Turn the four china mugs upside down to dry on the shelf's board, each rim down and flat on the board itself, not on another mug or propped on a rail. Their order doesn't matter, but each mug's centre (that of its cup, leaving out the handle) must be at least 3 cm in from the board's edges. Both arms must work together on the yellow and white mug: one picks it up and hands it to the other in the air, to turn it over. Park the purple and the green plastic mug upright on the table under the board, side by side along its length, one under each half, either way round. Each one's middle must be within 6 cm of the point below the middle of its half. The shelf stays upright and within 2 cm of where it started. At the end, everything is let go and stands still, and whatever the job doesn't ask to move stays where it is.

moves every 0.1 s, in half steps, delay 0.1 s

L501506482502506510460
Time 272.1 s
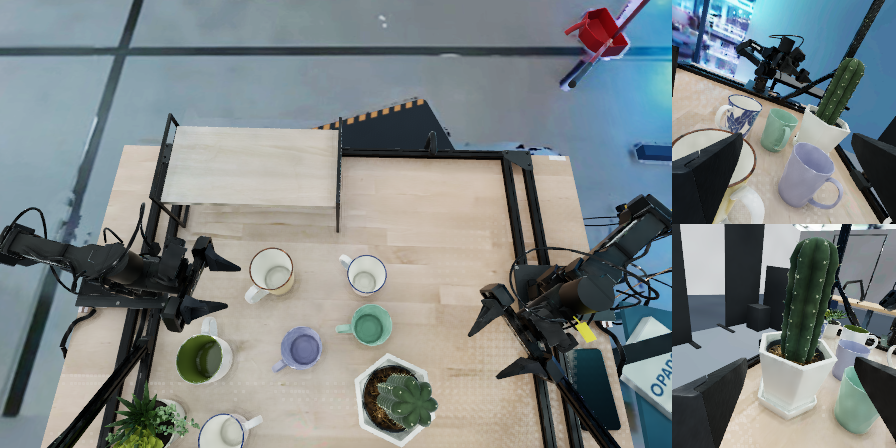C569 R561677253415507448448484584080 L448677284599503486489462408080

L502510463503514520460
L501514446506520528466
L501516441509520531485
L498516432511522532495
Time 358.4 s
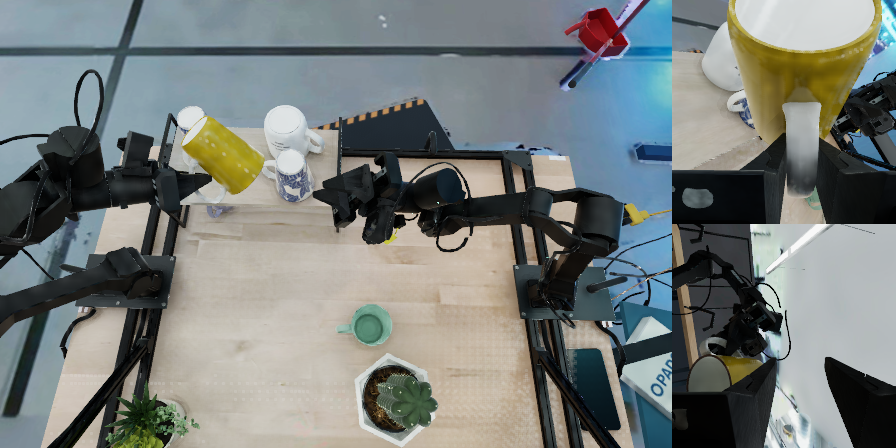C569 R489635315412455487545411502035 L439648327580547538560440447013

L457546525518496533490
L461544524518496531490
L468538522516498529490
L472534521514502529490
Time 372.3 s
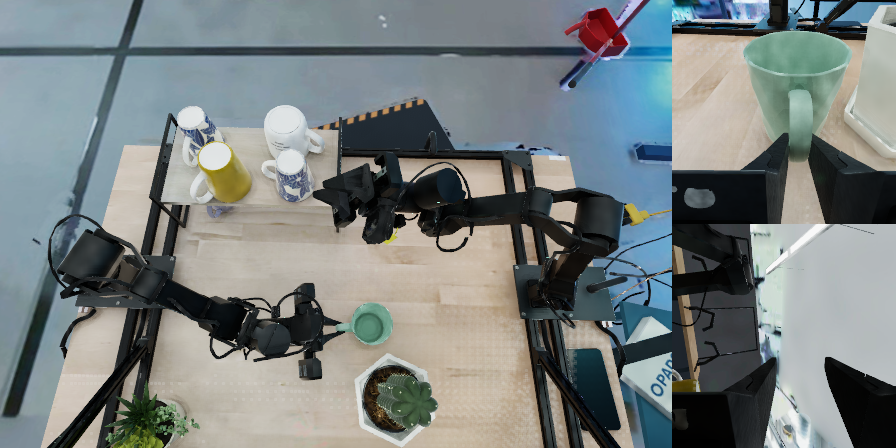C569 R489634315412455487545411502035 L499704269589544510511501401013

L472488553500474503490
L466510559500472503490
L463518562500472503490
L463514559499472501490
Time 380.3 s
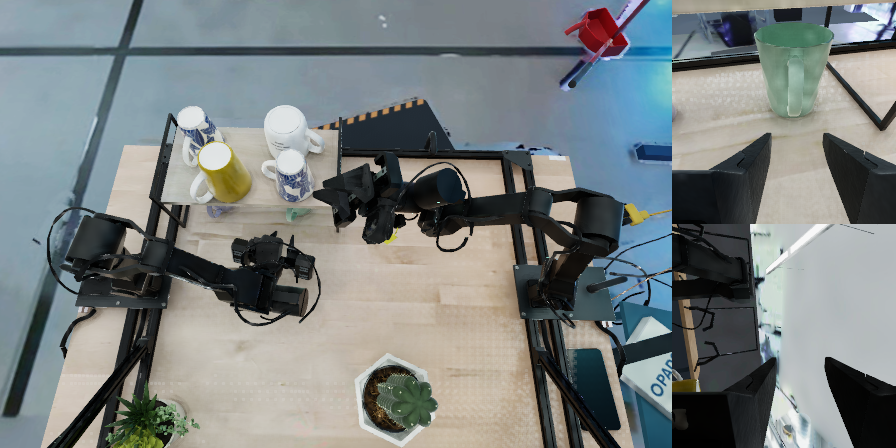C569 R489635315412455487545411502035 L465710323522543588597501476037

L498500490
L497500492
L498500493
L500498492
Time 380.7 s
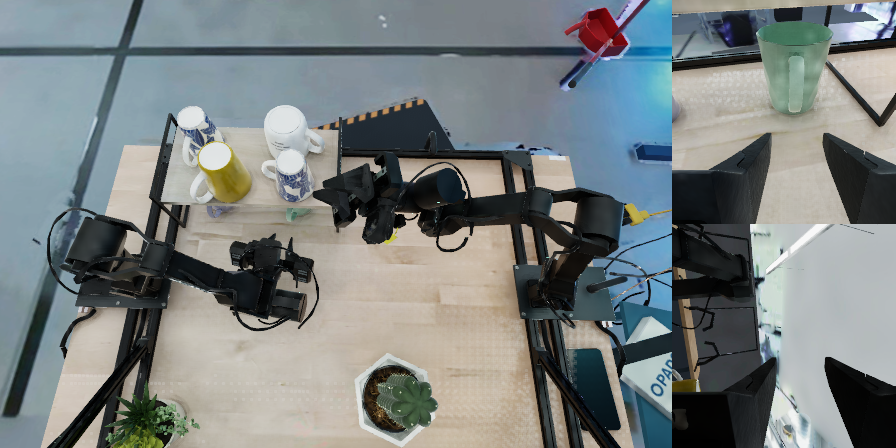C569 R489635315412455487545411502035 L465710321522543588597501475037

L498500493
hold
hold
hold
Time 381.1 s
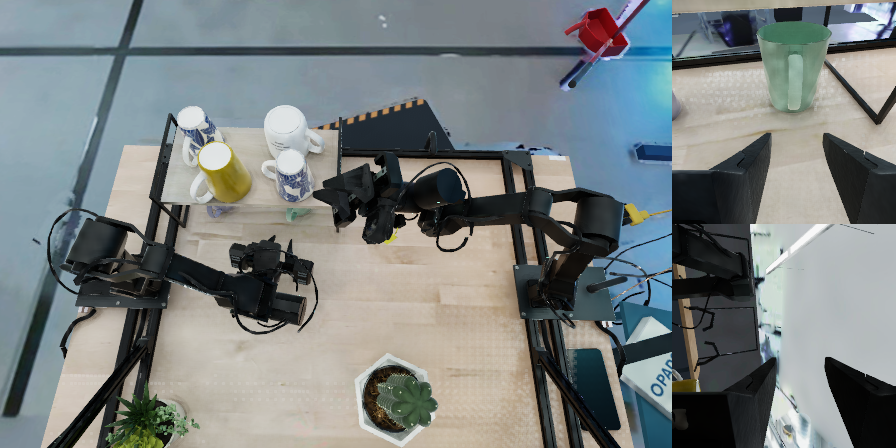C569 R489635315412455487545411502035 L465710320522543588597501476037

hold
hold
hold
hold
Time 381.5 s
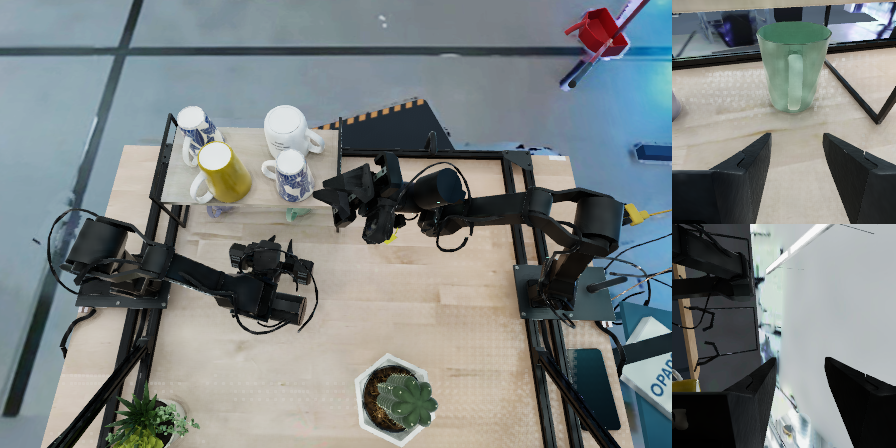C569 R489635315412455487545411502035 L465710320522543588597501476037

hold
hold
hold
hold
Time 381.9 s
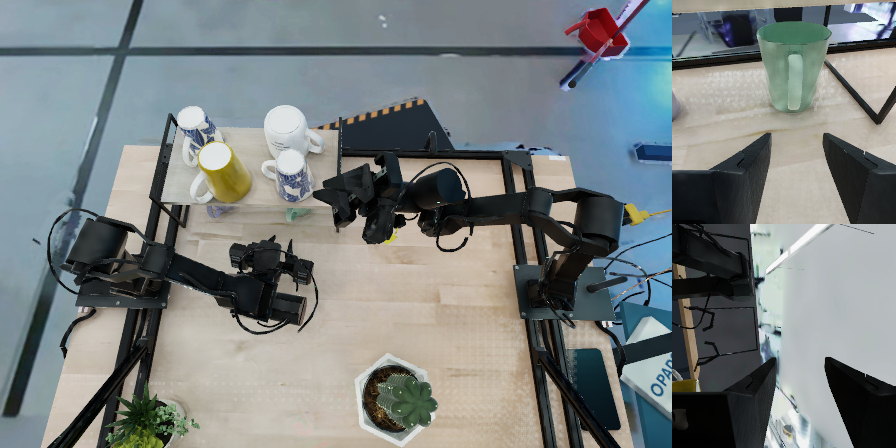C569 R489635315412455487545411502035 L465710320522543588597501476037

hold
hold
hold
hold
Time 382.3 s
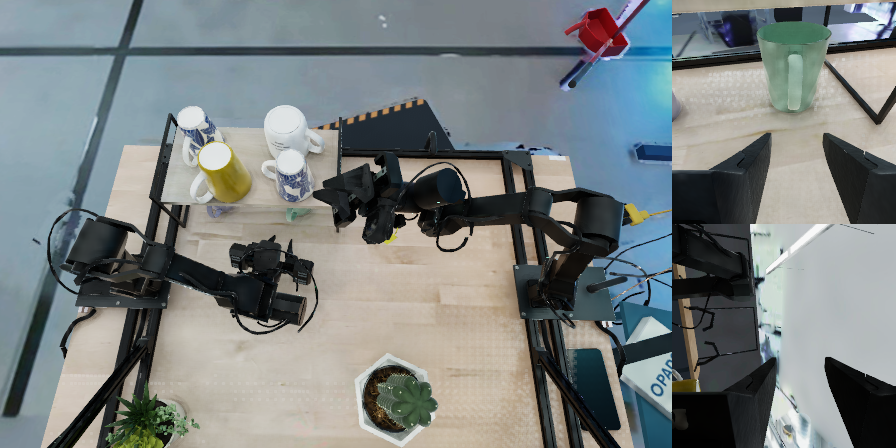C569 R489635315412455487545411502035 L465710320522543588597501476037

done
